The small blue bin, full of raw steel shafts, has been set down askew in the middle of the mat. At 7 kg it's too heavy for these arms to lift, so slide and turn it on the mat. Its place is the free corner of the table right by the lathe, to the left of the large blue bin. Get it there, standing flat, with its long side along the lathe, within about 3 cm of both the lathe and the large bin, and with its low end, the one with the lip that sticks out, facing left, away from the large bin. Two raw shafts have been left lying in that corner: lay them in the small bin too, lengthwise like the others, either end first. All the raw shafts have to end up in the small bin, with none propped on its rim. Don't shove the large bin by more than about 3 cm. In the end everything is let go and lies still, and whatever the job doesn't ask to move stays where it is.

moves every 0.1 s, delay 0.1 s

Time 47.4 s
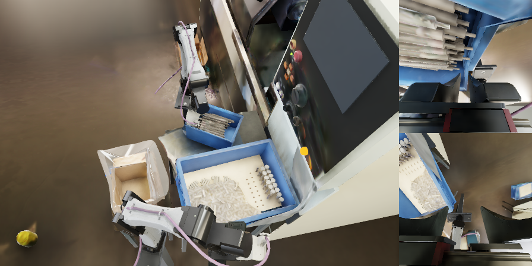C558 R521733289545589494488499401087 L498787463498600498401498512041

L493474464498457499505
L491480459500445499500
L489482459501439500500
L489482457500436499500
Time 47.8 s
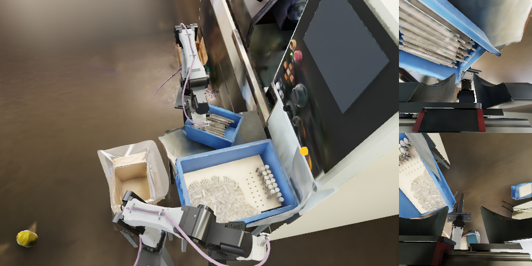C558 R521733289545589494488499401087 L495780451500600496405499468046

L489483457500434499500
L490487462500439498500
L492491468501444498500
L495509478501459498500
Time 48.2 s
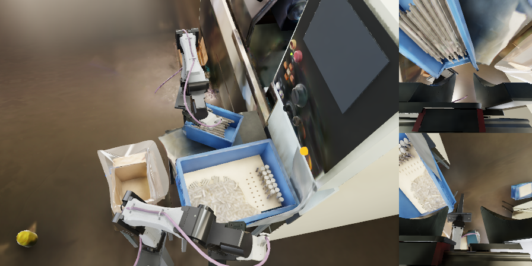C558 R521733289545589494488499401087 L491775440503600497440500420046

L498525484501471498500
L500537492502483499482
L500544500505490500482
L501539501505495500490
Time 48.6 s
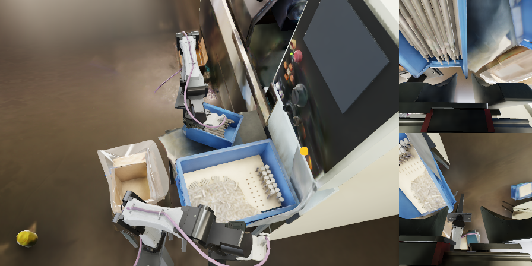C558 R521733289545589494488499401087 L490783435505600495460497408028

L501533499505498499500
L501522500505499499500
L501515502505499499500
L501510503504500499500
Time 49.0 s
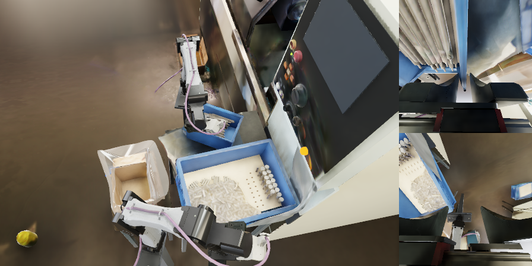C558 R521733289545589494488499401087 L490789434505600497462499408028

L502509503504500499500
L501509503504500499500
L502509503504500499500
L501508502503500499500
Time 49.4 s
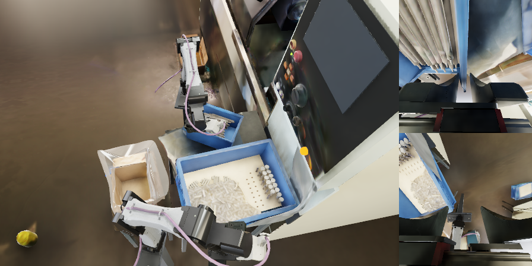C558 R521733289545589494488499401087 L490790434505600498462500407028

L501505502
hold
hold
hold
